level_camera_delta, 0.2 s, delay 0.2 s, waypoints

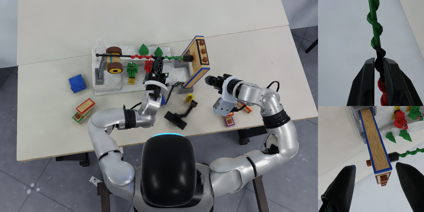R 175 812 346, -39 77 51, -88 -47 3, 47. L -3 820 429, 16 1 99, -46 89 6, 10. Camera 1013, 0 95 31, 100 0 0

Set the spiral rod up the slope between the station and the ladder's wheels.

R500500501501499500501 L503501499499500500490
